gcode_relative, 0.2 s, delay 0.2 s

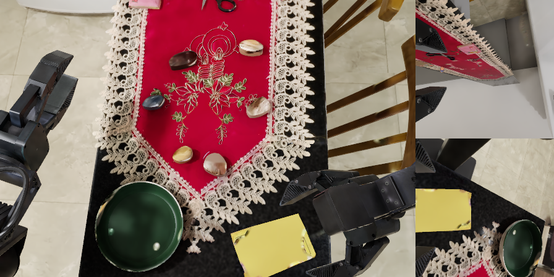R 224 -95 50, -19 55 -82, 95 32 0, 98. L 458 249 148, 94 -27 -23, 18 -18 97, 51. Camera 148 5 720, 33 5 -94, 2 -100 -4

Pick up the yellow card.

T1 G91 G1 X0.8 Y-1.2 Z-17.9 A0.0 B0.0 C0.0 S93.1
T2 G91 G1 X0.0 Y0.0 Z0.0 A0.0 B0.0 C0.0 S49.6
